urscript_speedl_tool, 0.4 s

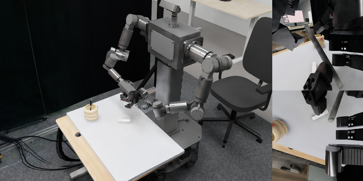R -71 1184 1583, -34 94 -8, -40 -7 91, 36, tips -61 -69 135, -68 -112 134, -43 -129 132, -5 -90 64. L -19 1240 1629, -72 60 -35, -50 -9 86, 9, tips -57 97 113, -56 113 112, -28 125 115, -11 105 33. Camera 1367, 0 56 83, 100 0 0

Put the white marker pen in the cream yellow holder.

speedl(in_tool([0.001, 0.000, -0.001, 0.00, 0.00, 0.00]), a=5) # right
rq_move(242) # right
set_thumb([-0.004, -0.032, -0.030]) # right
set_index([0.016, 0.035, -0.029]) # right
set_middle([0.025, 0.067, -0.058]) # right
set_ring([0.000, 0.000, 0.000]) # right
speedl(in_tool([0.000, 0.000, 0.000, 0.00, -0.01, 0.00]), a=5) # left
rq_move(241) # left
set_thumb([0.000, 0.000, 0.000]) # left
set_index([0.000, 0.000, 0.000]) # left
set_middle([0.000, 0.000, 0.000]) # left
set_ring([0.000, 0.000, 0.000]) # left
